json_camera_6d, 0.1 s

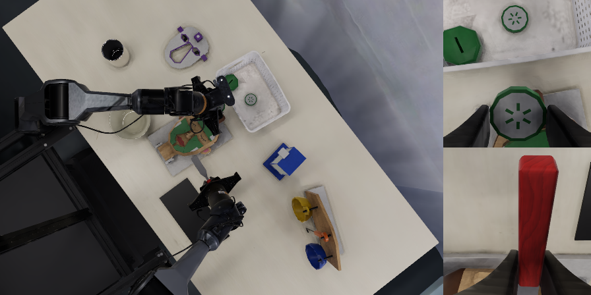R -34 106 1091, -22 -26 94, -84 55 -4, 14. L -15 -117 1036, 35 -9 93, 37 93 -4, 37. Camera 1175, 0 -4 -100
{"right": {"position": [-0.034, 0.106, 1.091], "rotation": [0.502, 0.797, 0.336, -0.837, 0.545, -0.043], "gripper": 0.014}, "left": {"position": [-0.015, -0.117, 1.036], "rotation": [0.861, -0.359, -0.362, 0.368, 0.929, -0.045], "gripper": 0.037}}

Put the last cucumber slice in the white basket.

{"right": {"position": [-0.034, 0.106, 1.091], "rotation": [0.502, 0.797, 0.336, -0.838, 0.545, -0.042], "gripper": 0.000}, "left": {"position": [0.023, -0.135, 1.036], "rotation": [0.853, -0.268, -0.448, 0.275, 0.960, -0.051], "gripper": 0.030}}
